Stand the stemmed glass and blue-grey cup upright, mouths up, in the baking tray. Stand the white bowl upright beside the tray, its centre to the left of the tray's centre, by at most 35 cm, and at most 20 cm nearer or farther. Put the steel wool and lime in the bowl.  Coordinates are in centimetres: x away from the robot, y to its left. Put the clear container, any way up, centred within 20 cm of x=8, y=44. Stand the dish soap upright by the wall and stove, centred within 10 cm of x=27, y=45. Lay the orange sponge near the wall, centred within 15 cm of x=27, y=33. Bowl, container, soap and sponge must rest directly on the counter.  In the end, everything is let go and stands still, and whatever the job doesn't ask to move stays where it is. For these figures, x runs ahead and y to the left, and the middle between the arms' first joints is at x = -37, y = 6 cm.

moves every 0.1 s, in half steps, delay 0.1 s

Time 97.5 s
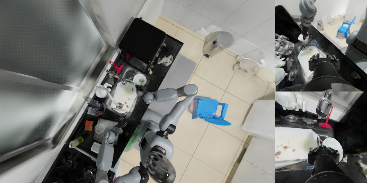C586 R497846297455573551545468584008e610754272 L479828215545575548545527415036e443710110

R502502456505464496492
R501502454506464495492
R502502456505466496492
R500504453503464498492
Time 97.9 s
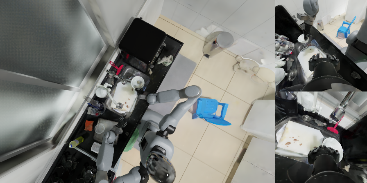C586 R495845287443571541520464591008e610739268 L479828215545575548545527415036e443710110

R502502456505464496492
R502502456505466496492
R499502456505466496492 Le494508495
R499502456505464496492 Le494508495
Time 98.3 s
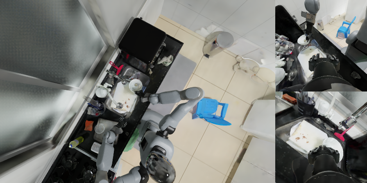C586 R493844277434570527494460591008e608730265 L479828215545575548545527415036e443710110

R498502457504464499492
R499502458504466499492
R500502460505466496492
R499500461505466496492
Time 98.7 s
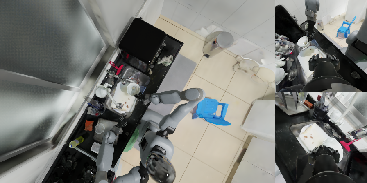C586 R491844267429570510469456585008e606725263 L479828215545575548545527415036e442711110

R495496464504466499492
R497498465504466499492
R500500470503464498492
R504502472500464497492
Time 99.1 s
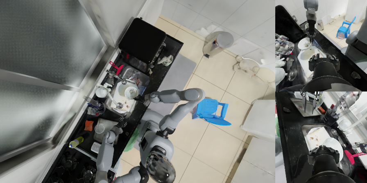C586 R490843257430571493447454572008e604723263 L479828215545575548545527415036e442711110

R507502482499466498492
R510504483496466498492
R509504486498466497492 L502502506
R508504484499466498492 L507504512
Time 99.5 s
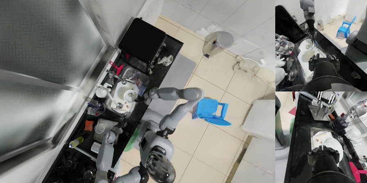C586 R492843251436572473429456555008e603723264 L479828215545575548545527415036e442711110

R507502482497466500492 L511508524
R508504481496464498492 L515510534
R507502482496464498492 L520512540
R505502484496466498492 L521512545e483528535
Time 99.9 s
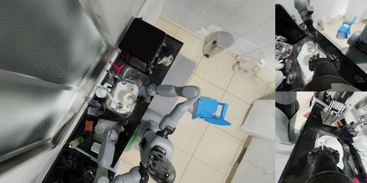C586 R494844245447572455416458534008e601728268 L482830220545575548545527415036e442712115

R505502484497468500492 L519516543e477536532
R505502484497470500492 L519520543
R503502488496478498492 L520526537
R500502493497486500492 L519528533
